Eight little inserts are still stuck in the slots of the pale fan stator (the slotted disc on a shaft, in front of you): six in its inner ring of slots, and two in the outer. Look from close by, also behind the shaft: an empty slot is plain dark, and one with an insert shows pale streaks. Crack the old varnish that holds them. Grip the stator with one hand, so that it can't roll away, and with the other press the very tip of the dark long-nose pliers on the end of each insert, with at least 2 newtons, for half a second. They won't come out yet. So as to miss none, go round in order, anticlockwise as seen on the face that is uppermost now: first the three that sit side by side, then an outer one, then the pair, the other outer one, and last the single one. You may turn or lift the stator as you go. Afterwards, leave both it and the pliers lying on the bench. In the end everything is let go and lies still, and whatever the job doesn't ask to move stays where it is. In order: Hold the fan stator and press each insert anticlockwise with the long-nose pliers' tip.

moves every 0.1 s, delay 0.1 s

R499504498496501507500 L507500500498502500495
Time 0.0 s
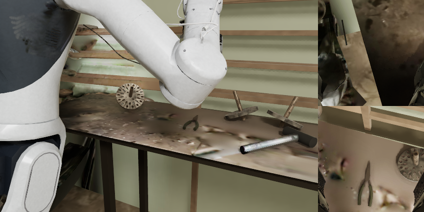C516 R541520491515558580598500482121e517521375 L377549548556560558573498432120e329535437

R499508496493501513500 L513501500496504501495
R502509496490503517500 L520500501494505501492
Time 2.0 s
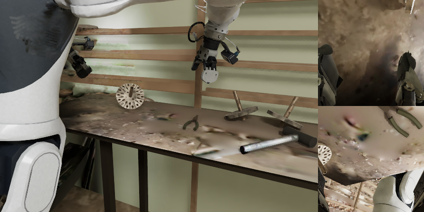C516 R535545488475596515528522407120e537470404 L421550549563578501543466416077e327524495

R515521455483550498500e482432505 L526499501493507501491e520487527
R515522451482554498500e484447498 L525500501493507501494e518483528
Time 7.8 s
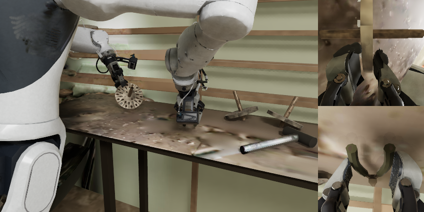C516 R529580475520593531404513524052e535489384 L461562540550574455525439425014e366500522

R487477513503485481490e499507503 L496488489500481498490
R483477516504485481490 L497489487500480497490
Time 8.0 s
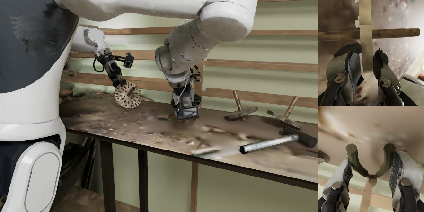C516 R527575477530589536405527514052e535490384 L460561539555575464536439429013e357500522

R481477517504484481490 L498489487500480497490
R480477517503485481490 L498491486500480497490
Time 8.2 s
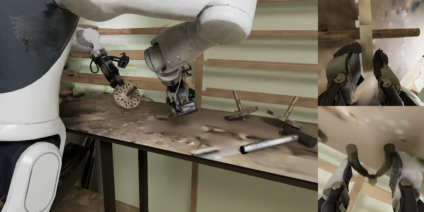C516 R524571479538583541409541504052e535491386 L458561538560575474547440436013e348501521

R480477518503485480490 L498493486500480497490
R478477520503485480490 L499496488500480497490
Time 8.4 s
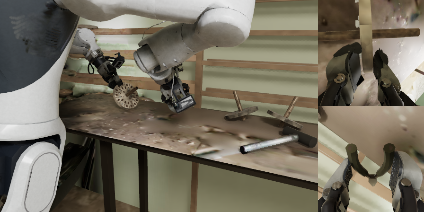C516 R521566482546575547416554495052e535493390 L456561536564575484557440444013e342503519

R477478520503485481490 L499498489500480497490e483520483
R476478521503485480490 L499501491500488498490e491517487
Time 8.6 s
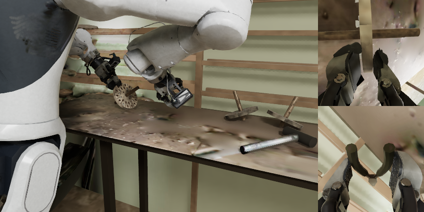C516 R517562486551567554426566488052e535494395 L455561534566575495564439453013e338506516

R477479520503485480490e496515523 L500503493499497499490
R476480521502485480490e495516521 L501504496
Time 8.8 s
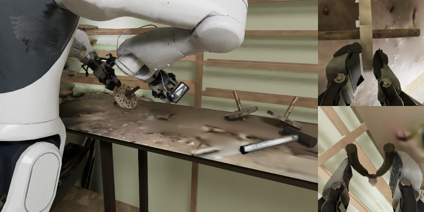C516 R512557490555558561439577482052e535497401 L455562533568574500567439458013e336509514

R477482519502486481490 L501506497
R476483519502485481490 L500506497
